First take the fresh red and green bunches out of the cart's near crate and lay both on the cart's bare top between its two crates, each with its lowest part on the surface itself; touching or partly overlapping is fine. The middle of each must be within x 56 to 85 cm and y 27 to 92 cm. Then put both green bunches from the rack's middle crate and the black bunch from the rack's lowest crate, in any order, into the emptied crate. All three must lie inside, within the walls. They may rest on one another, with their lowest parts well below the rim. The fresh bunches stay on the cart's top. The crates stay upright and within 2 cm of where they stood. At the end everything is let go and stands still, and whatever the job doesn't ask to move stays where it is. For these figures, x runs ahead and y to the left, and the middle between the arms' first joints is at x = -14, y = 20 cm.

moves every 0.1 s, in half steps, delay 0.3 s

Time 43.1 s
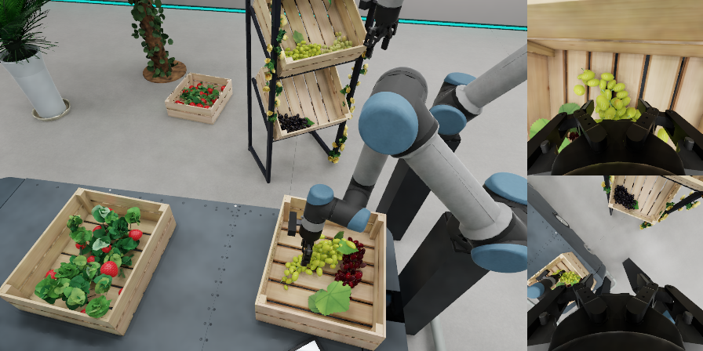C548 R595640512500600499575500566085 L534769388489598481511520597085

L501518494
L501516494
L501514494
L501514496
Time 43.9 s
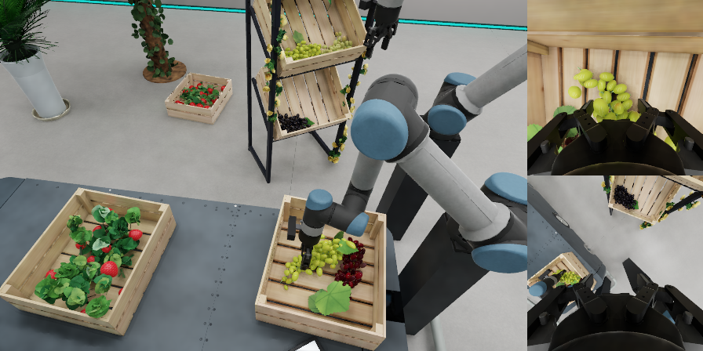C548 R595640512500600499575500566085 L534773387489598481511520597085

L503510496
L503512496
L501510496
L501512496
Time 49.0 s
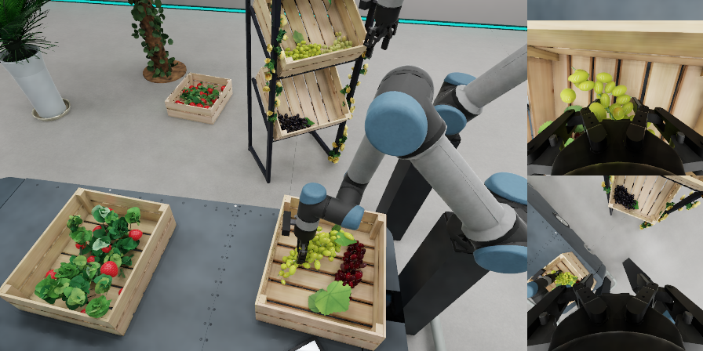C548 R595640512500600499575500566085 L530765388492598482509519598062

L471294490524442503490
L487292483522442502490
L502308480520446500490
L512342480516456499490
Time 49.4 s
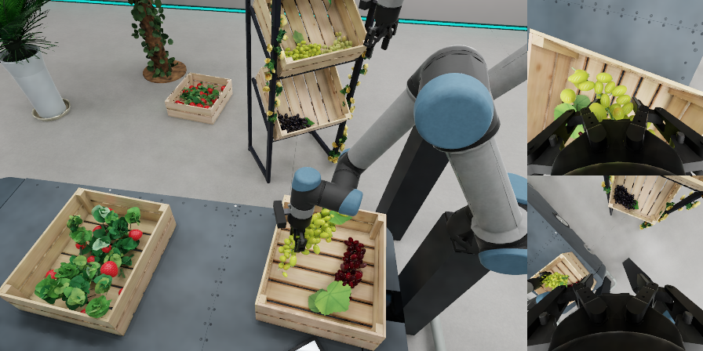C548 R595640512500600499575500566085 L524744388495599489487510599062

L511396486512472500490
L506452493506488501490
L500486498
hold
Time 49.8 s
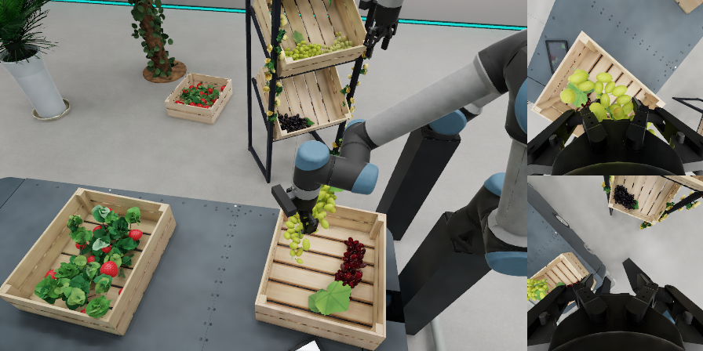C548 R595640512500600499575500566085 L524707384497600502453497588062

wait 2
L489502502
L463510511500506502490
L423526525499512506490
L384546539498520510490
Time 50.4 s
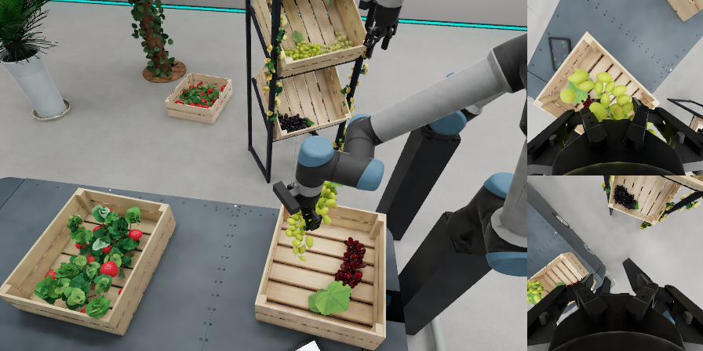C548 R595640512500600499575500566085 L525703383496600503451495587062

L353566551498524512490
L333588559497528514490
L321612565497530516490
L323636566496532518490
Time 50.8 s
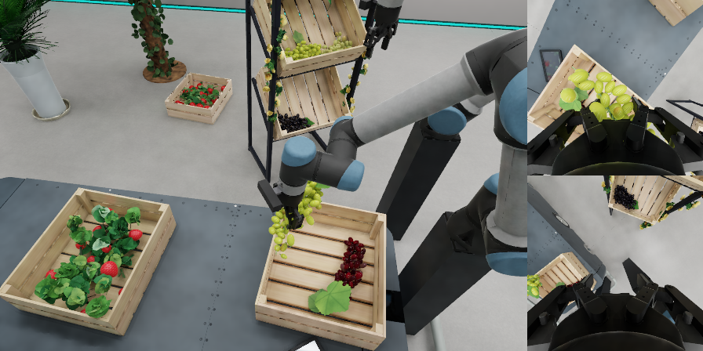C548 R595640512500600499575500566085 L510708388492600503458494590062

L331654565494534517490
L348664563494534517490
L369670559493532515490
L393668551493528515490
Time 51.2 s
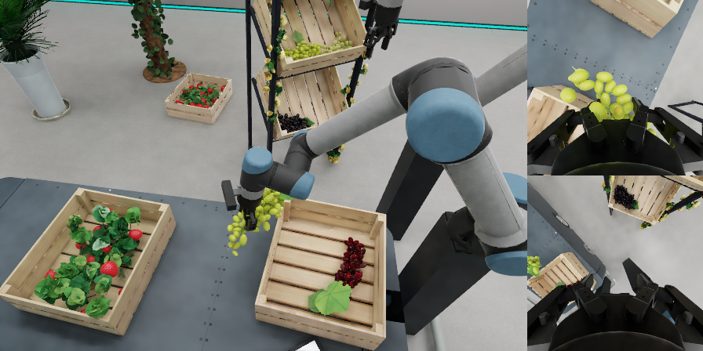C548 R595640512500600499575500566085 L478728399483598504476492597062

L418658542493526513490
L442638533494522511490
L463608523494518507490
L479572514497510505490
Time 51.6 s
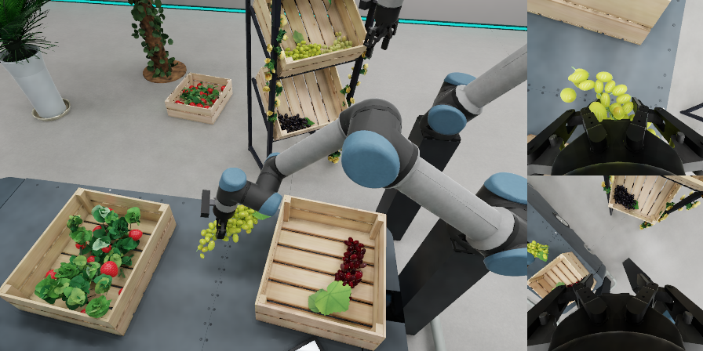C548 R595640512500600499575500566085 L455756409473596504495494600062

L493536507
L502514502
L504506503
L504506503
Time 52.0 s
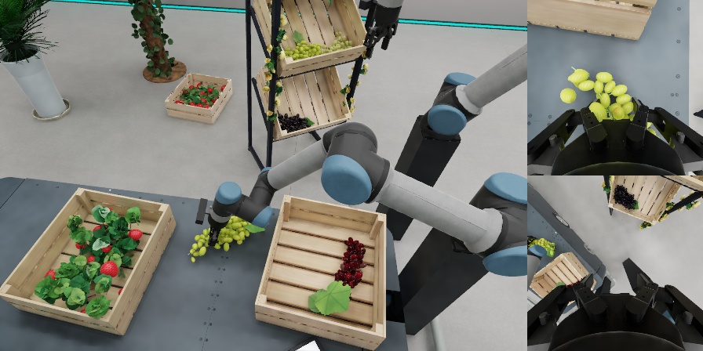C548 R595640512500600499575500566085 L448773413469595505505497600062

L502506502
L502506500
L502504500
hold
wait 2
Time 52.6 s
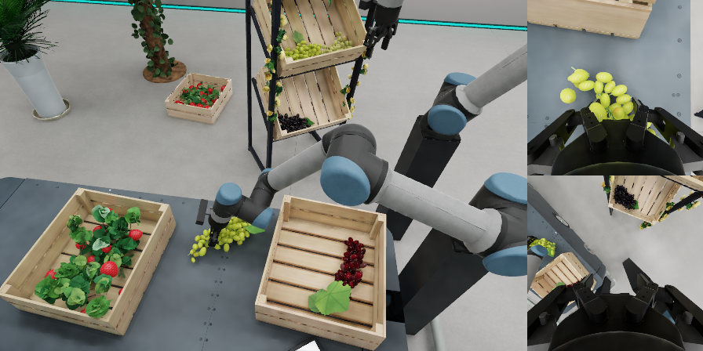C548 R595640512500600499575500566085 L448774413469595505505497600062

hold
L500500500500500500523
L502500500500500500523
L502498500500500500523
L502496500500500500516
L502482498
L504470499
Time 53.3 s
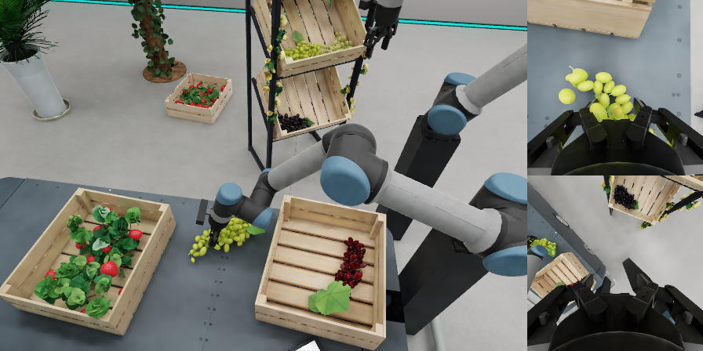C548 R595640512500600499575500566085 L448774413469595505505497600076

L506460499
L504458501
L504458501
L504456501
